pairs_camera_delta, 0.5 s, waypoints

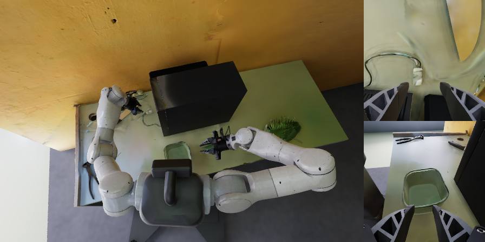R 110 148 1056, -80 27 54, -6 -92 38, 28. L -260 -82 1268, 40 21 89, -38 -85 37, 45. Camera 1197, -2 -39 -92

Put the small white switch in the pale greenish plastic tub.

R: position x=+6 y=-4 z=-1 rotation rx=+0.0 ry=+0.1 rz=+0.2 grip=+1 | L: position x=+0 y=+0 z=+0 rotation rx=+0.0 ry=+0.0 rz=-0.1 grip=-1
